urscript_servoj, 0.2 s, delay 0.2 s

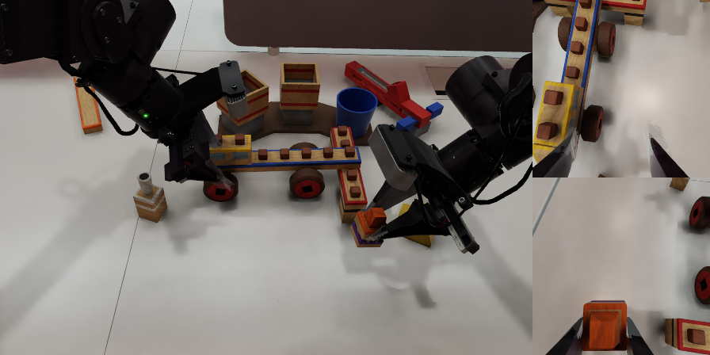R joints 17 91 62 -51 -43 -79, 252 -104 103, -13 69 -71, 99 16 -2, 31. L joints -20 97 76 -48 26 56, 334 99 122, 11 -53 -84, -98 -18 -2, 58. Camera -74 40 533, 68 -2 -74, 0 -100 2
servoj([0.2977, 1.5938, 1.0741, -0.8947, -0.7574, -1.3820]) # right
rq_move(165) # right
servoj([-0.3490, 1.6983, 1.3349, -0.8367, 0.4481, 0.9757]) # left
rq_move(88) # left

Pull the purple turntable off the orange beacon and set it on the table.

servoj([0.3428, 1.6233, 1.1073, -0.8849, -0.7747, -1.3682]) # right
rq_move(255) # right
servoj([-0.3323, 1.3563, 0.8601, -0.3649, 0.6298, 0.6996]) # left
rq_move(86) # left
